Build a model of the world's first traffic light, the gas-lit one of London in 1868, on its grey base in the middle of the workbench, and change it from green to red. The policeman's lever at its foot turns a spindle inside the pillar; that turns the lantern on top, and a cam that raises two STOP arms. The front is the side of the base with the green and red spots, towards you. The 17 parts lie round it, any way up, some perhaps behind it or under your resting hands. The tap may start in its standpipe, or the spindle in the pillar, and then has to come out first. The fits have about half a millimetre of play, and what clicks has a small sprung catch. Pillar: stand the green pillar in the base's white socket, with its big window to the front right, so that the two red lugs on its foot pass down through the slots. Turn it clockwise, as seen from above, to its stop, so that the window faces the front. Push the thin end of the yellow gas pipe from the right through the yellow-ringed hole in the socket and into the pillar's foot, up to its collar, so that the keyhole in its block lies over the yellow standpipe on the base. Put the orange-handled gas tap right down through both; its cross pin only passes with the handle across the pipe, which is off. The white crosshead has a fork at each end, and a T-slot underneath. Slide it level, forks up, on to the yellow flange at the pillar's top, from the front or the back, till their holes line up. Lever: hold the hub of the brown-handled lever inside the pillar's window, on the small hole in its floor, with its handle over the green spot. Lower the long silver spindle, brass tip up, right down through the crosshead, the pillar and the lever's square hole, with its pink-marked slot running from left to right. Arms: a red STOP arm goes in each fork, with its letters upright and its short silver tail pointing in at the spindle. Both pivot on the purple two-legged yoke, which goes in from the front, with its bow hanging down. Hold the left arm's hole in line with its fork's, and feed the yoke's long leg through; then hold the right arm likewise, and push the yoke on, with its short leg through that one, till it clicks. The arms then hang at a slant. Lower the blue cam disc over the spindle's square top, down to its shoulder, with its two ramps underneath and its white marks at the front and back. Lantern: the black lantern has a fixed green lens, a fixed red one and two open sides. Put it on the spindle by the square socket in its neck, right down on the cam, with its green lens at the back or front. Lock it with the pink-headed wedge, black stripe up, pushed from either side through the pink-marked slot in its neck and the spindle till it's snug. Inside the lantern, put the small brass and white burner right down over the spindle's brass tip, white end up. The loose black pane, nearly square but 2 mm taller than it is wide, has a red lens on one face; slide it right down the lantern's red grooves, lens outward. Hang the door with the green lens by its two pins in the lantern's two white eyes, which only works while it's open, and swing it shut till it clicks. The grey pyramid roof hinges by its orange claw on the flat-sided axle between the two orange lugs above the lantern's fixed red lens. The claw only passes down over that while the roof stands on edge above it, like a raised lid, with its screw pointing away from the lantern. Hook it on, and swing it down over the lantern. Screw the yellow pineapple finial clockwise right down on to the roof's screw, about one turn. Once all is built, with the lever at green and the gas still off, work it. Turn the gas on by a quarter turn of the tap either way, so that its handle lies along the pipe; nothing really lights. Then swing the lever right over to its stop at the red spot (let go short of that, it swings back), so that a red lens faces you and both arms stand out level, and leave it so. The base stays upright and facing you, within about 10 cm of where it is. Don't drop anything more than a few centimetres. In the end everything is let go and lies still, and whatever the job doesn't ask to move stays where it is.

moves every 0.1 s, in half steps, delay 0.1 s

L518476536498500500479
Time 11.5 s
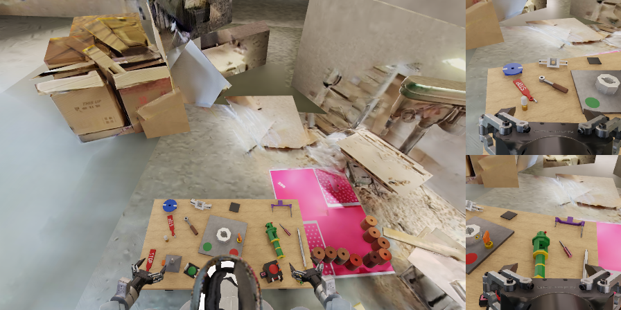C547 R584778346479557580597499526104e574741200 L421777343522556580596500474104e431742199

L536452571496500501479
L552430593500502502484e243404561
L560448579493504505500e222360605
L556460568490504504500e282390630
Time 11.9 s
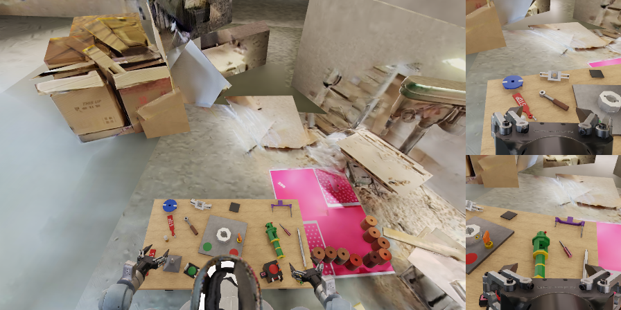C547 R584778346479557580597499526104e574741200 L425767357520556580597499476083e405736208

L551466560490506504500e346424637
L542466558497506505500
L522478537
L525488538498500502500e445450586
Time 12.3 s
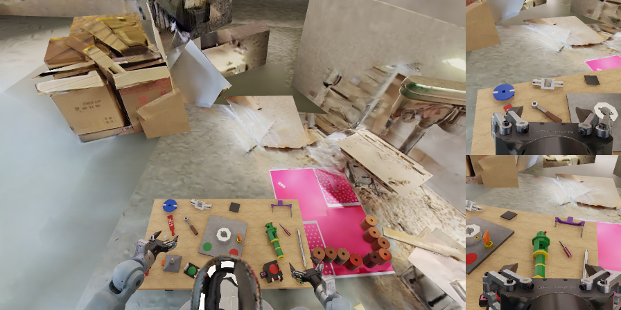C547 R584778346479557580597499526104e574741200 L434760369521561577597499474083e375721233

L535494549e426406626
L540490556
L522496535
L522510533497502505500e485274655
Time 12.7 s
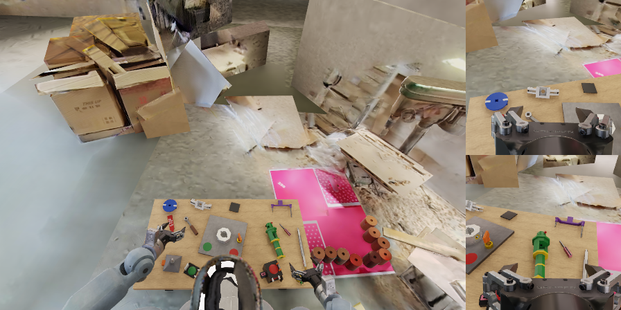C547 R584778346479557580597499526104e574741200 L441757378521561576597499475083e364702257

L539522542e516236706
L549536549493502507500e550298715
L537532528495502505500e541420625
L532530523
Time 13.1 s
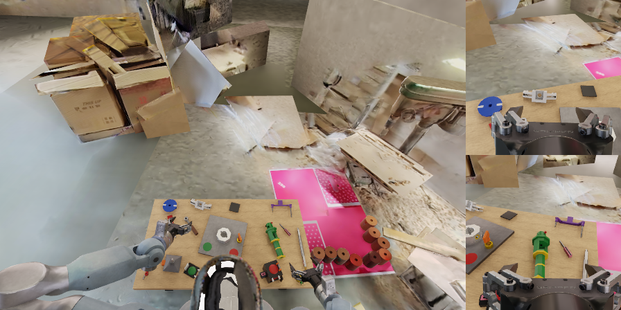C547 R584778346479557580597499526104e574741200 L448760386520563575597499475083e367668287

L537540530496500501500
L546546535
L527528526
L528532522
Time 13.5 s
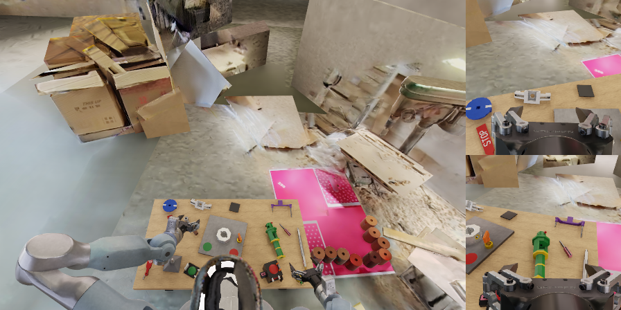C547 R584778346479557580597499526104e574741200 L456767392520564574597499474083e376664306

L537540530498498502500
L546548535
L530530523
L528530524498500500500
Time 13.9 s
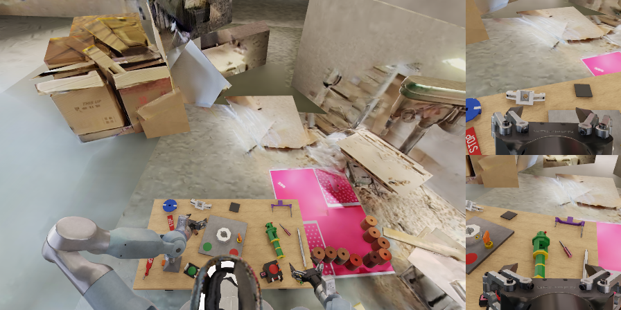C547 R584778346479557580597499526104e574741200 L464774397519565573597500475083e384667320

L538538532
L545544539498500500500
L526530524
L529528526
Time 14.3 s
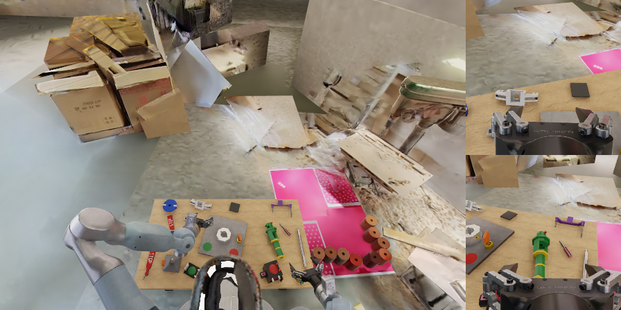C547 R584778346479557580597499526104e574741200 L471781403519566572597500475083e392671329

L538538532498500500500e537538538
L546546535e543544541
L526530524
L528530524498498500500
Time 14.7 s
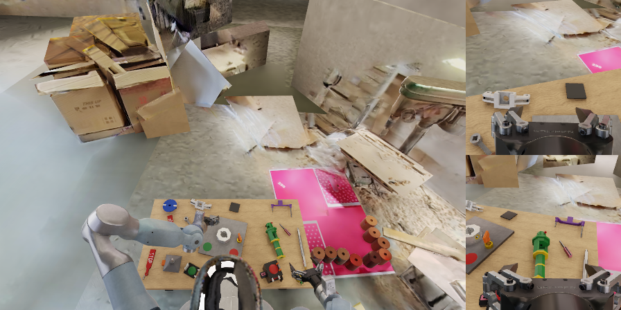C547 R584778346479557580597499526104e574741200 L478788408519567572597500474083e399677336

L538538532
L549544536498500500500
L528530524
L529528526
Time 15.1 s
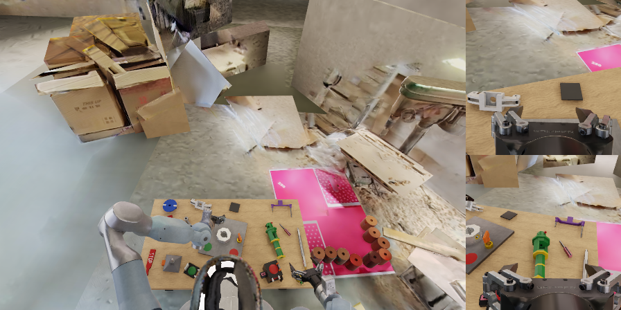C547 R584778346479557580597499526104e574741200 L486796414519568571597500475083e408683342

L538538532498500500500
L548546535
L529528526
L528530524498498500500
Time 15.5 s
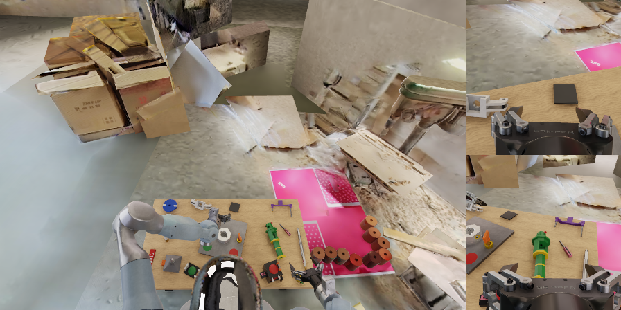C547 R584778346479557580597499526104e574741200 L493802420519569570597500475083e416689346

L538538532
L546542535498500500500
L526530524e525538506
L522524521e518536501
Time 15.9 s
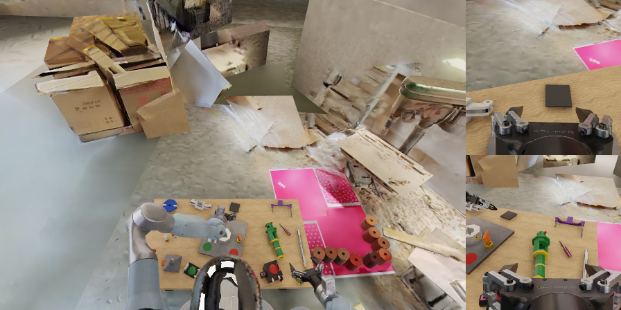C547 R584778346479557580597499526104e574741200 L500809425518570569597500475083e424696349

L521524519498498500500
L523522518
L519516517
L514516512
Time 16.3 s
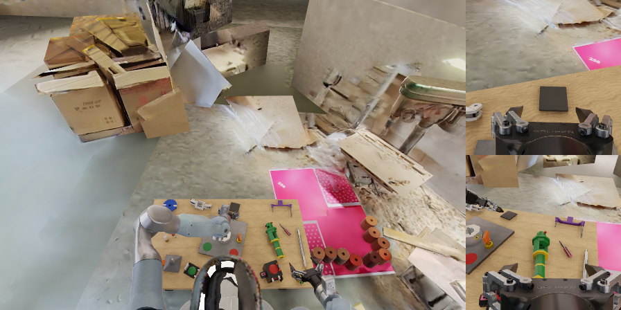C547 R584778346479557580597499526104e574741200 L504813429517570569597500476083e428701350

L513514508
L511510506
L509508505
L509508505498500500500
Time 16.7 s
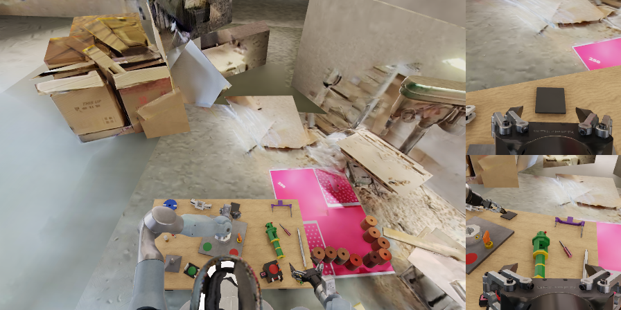C547 R584778346479557580597499526104e574741200 L506816431517570569597500476083e431703350

L511510504
L511508506
L507506503
L504504499
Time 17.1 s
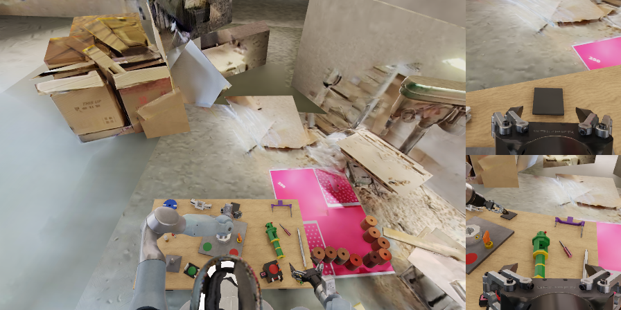C547 R584778346479557580597499526104e574741200 L508817432517571569597500476083e433704350

L504502497
L504502497
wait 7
L503518516
L505532528
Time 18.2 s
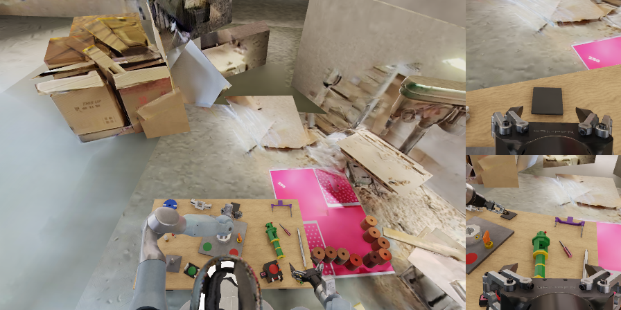C547 R584778346479557580597499526104e574741200 L509818432517571568597500476083e434705350

L500526524
L498520523
L500520522
L499518516
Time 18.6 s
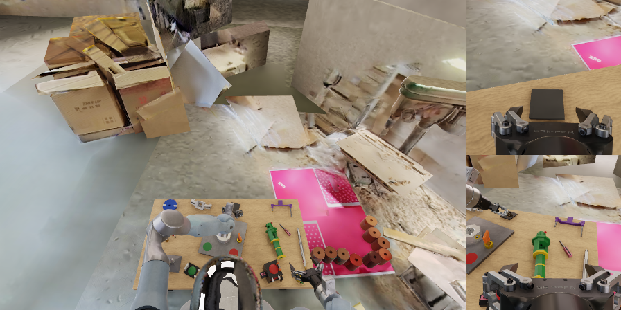C547 R584778346479557580597499526104e574741200 L510823437518571568597500475083e438710350

L498514514
L500512512
L500512512
L497508509
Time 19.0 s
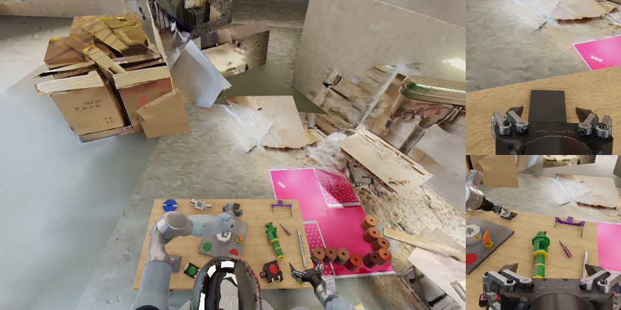C547 R584778346479557580597499526104e574741200 L510826439517571568597500476083e441712349

L497506507
L499506506
L501508508
L501510508
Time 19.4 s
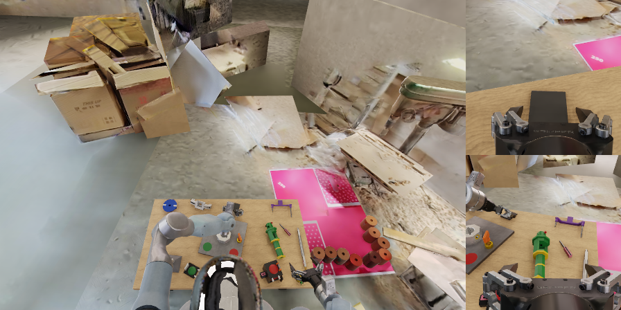C547 R584778346479557580597499526104e574741200 L510827441517571568597500476083e442714349

L499506506
L496502503500500500460
L498500500500500500460
L496500501500500500471
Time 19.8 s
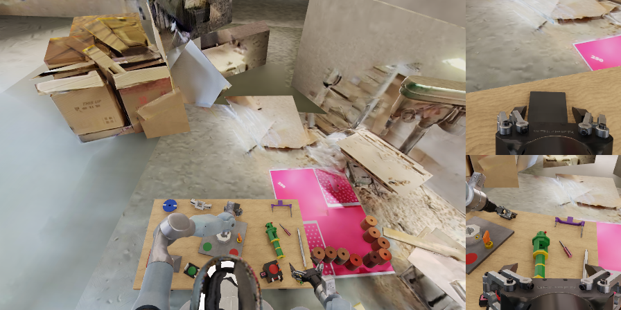C547 R584778346479557580597499526104e574741200 L511828441518571568597499476066e443715349

L496500501500500500484
L496500501500500500484
L496500501500500500484
L496500501
L496500501
L496500501
L496500501
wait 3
L496476499
L495454497
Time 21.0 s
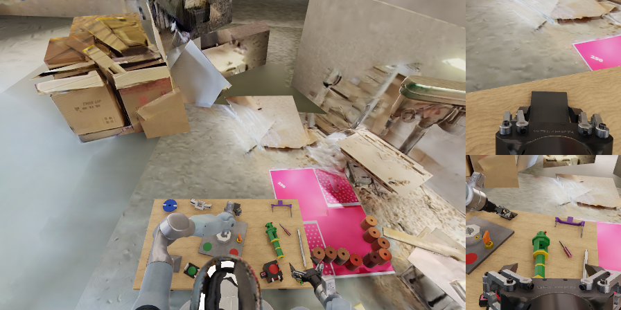C547 R584778346479557580597499526104e574741200 L510828441518571568597499476060e442714349

L481454481
L465470461
L458486456
L460490454
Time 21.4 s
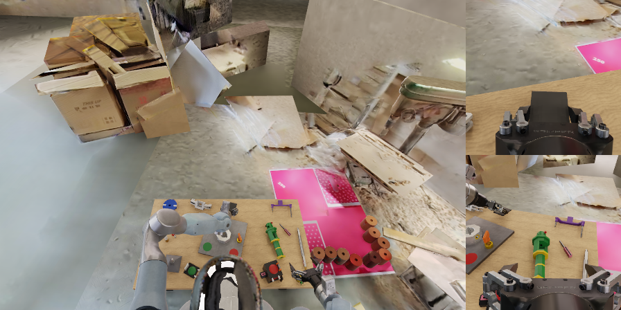C547 R584778346479557580597499526104e574741200 L504821437517571568597499476060e433707350

L457490450
L451494447
L451494447
L451494447
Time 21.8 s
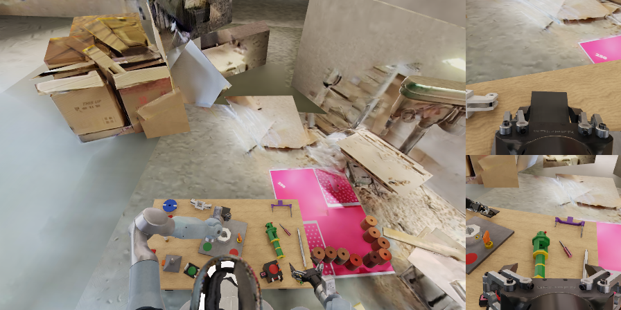C547 R584778346479557580597499526104e574741200 L494819427517571568597499476060e422703348

L451494449
L451494449
L449494450
L449494448
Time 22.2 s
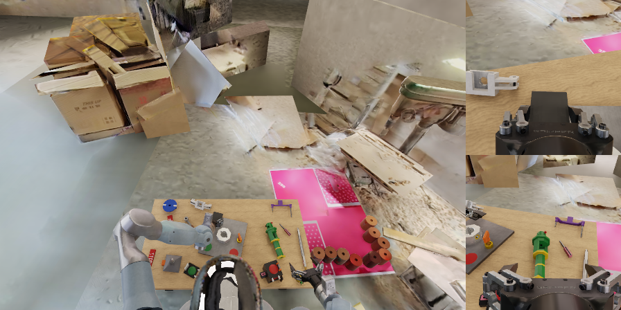C547 R584778346479557580597499526104e574741200 L483818417518571568597499476060e411699344

L451494447
L451494449
L449494450
L447496450
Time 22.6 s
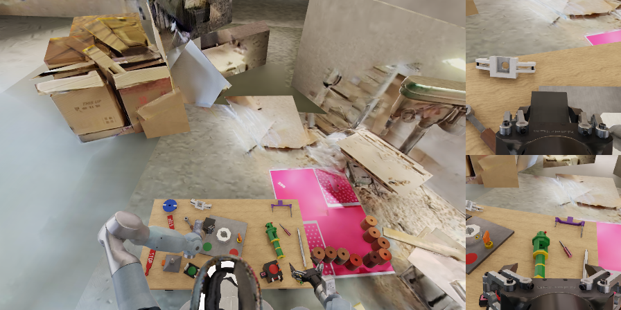C547 R584778346479557580597499526104e574741200 L472817407518571568597499476060e401695339

L447498450
L449500450
L451504449
L451506449
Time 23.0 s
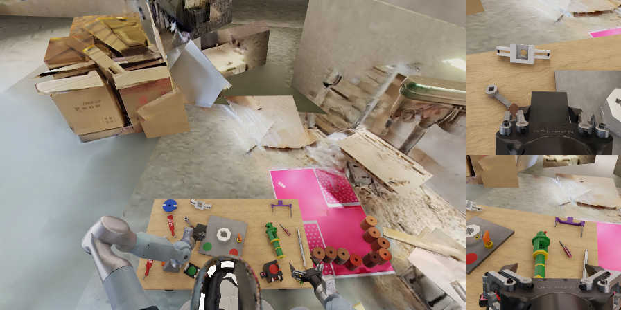C547 R584778346479557580597499526104e574741200 L460817397517571568597500476060e393692332

L449508450
L452510455
L459512462
L468512469
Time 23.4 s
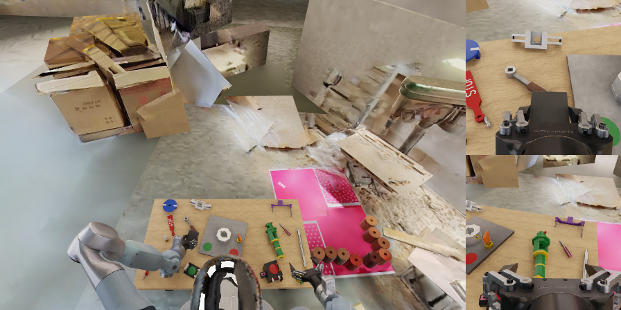C547 R584778346479557580597499526104e574741200 L450819388518571568597499476060e386691326

L476510476
L482510479e482508477
L487506484e483510481
L494510491
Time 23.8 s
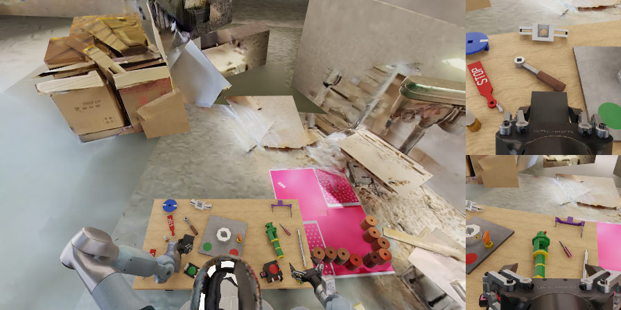C547 R584778346479557580597499526104e574741200 L444821383517571568597500476060e382692322

L502512498
L500512500
L502510502
L502510502
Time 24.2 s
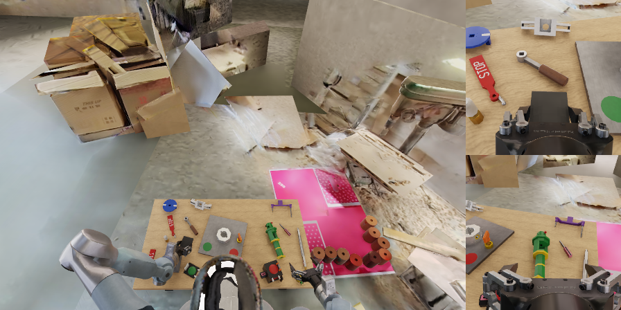C547 R584778346479557580597499526104e574741200 L443823382517571568597499476060e381694321

L502510500
L502510502
L504506501
L505500503
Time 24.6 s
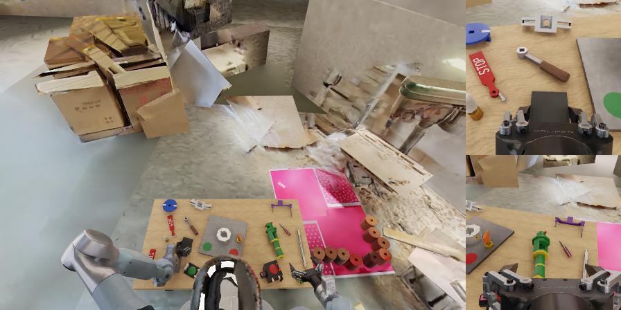C547 R584778346479557580597499526104e574741200 L443825381517571568597499476060e382695321

L505498503
L505498503
L505498503
L505498503
L505498503
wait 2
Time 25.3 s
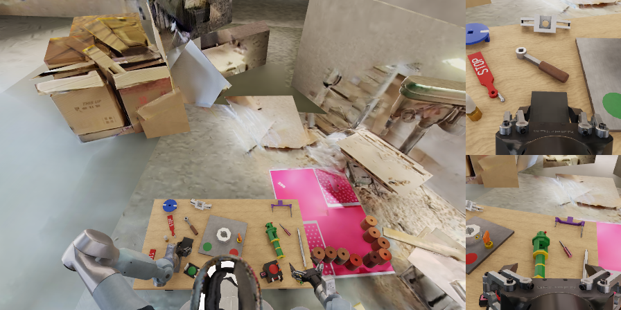C547 R584778346479557580597499526104e574741200 L443825382518571568597499476060e382695322

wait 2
L500506502
L500510502
L498512500498498502490
L498512498
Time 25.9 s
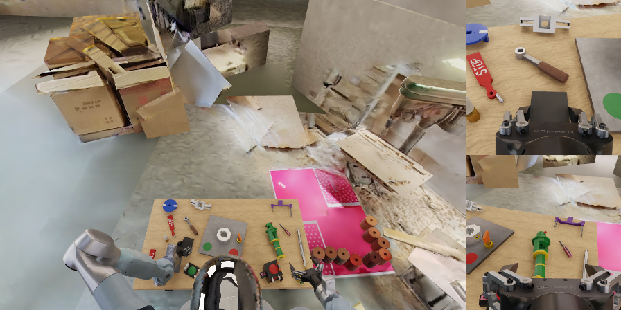C547 R584778346479557580597499526104e574741200 L444826382518571568597499476060e383696322

L500510498
L496512499
L496510499
L498508498
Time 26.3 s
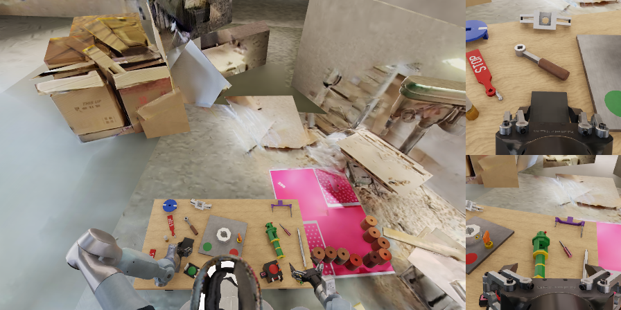C547 R584778346479557580597499526104e574741200 L444828382517571568597500476060e384697323

L500504498
L500500500
hold
hold
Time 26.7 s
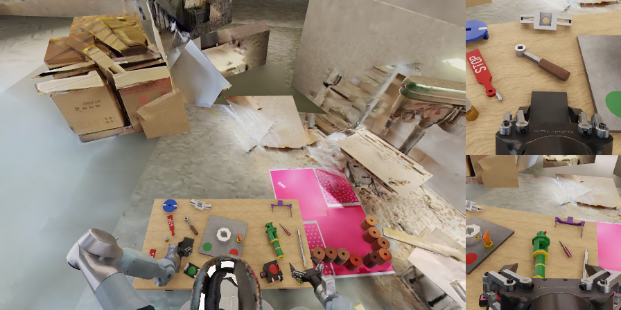C547 R584778346479557580597499526104e574741200 L444828383517571568597500476060e384698323

hold
hold
L500500500500500500518
L500500500500500500518
L500500500500500500514
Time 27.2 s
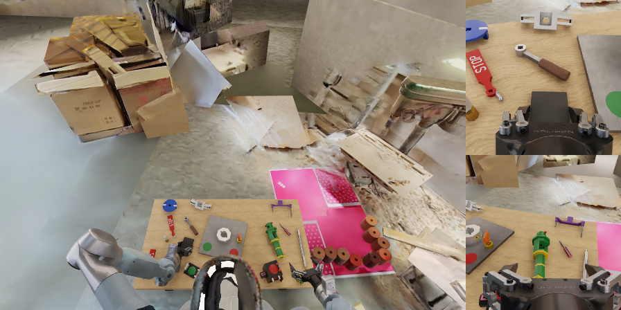C547 R584778346479557580597499526104e574741200 L444828383517571568597500476067e384697323

hold
hold
hold
hold
R508514525488500498469 L498488486
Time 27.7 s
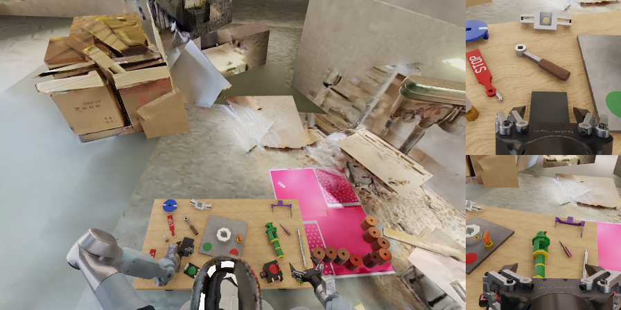C547 R584778346479557580597499526104e577740201 L444828383517571568597500476076e383697323

R514528550475500494469 L493474473
R513518555481500493477e730394563 L491474471
R507542539474496490493e723362597 L492468477
R506550546472498490500 L492456479
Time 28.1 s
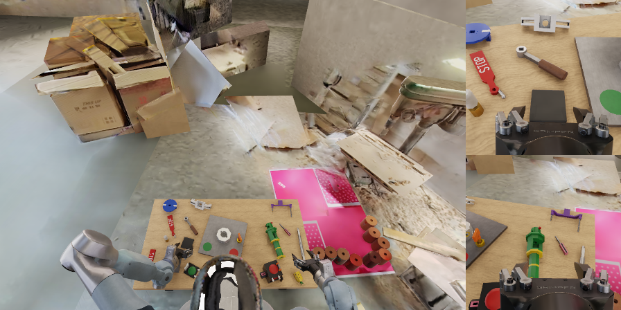C547 R586781356482567572597500525074e606730212 L443823379517571568597500476076e381694320

R508544545474498492500 L493456481e469476459
R495546543481498495500e586438628 L498448488e468474453
R485550543485500494500 L499434496
R476556540485500494500 L503424504
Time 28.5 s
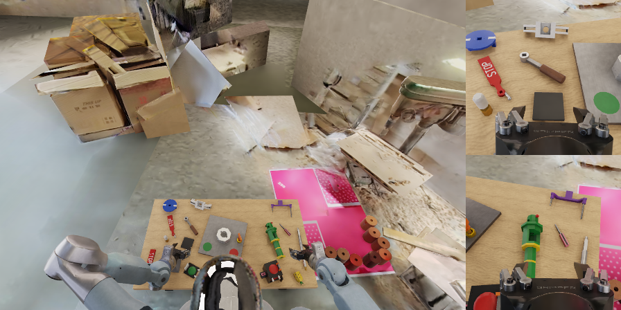C547 R585790365484579560597500525074e633712239 L442814375517572568597500476076e375689313

R487532529493500497500e537444597 L500454500
R484530523497500496500e531426600 L500484500
R469548519493498497500 L495500497
R467550522493498497500 L493502497
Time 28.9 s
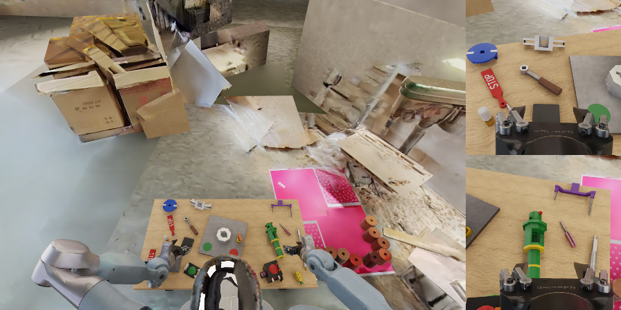C547 R580798371486582555597500525074e639705259 L443806376517571568597500476076e373684308

R476530524 L495502497
R477522520e490538526 L495502497
R481524517498502498500e493526532 L498502498
R480526513 L498502498
